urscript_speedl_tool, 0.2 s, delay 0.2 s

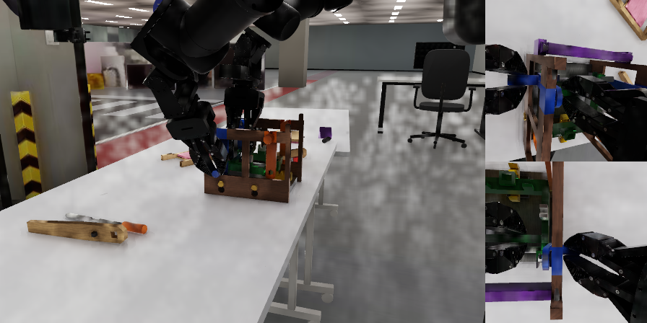R -10 238 916, -10 98 -16, -95 -5 31, 12. L -58 245 836, 32 85 42, 93 -21 -30, 16. Camera 318, 0 27 96, 100 0 0

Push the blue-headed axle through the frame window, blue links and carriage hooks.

speedl(in_tool([0.001, -0.001, 0.002, 0.00, 0.00, 0.00]), a=5) # right
rq_move(191) # right
speedl(in_tool([0.000, 0.000, 0.000, 0.00, 0.00, 0.00]), a=5) # left
rq_move(255) # left
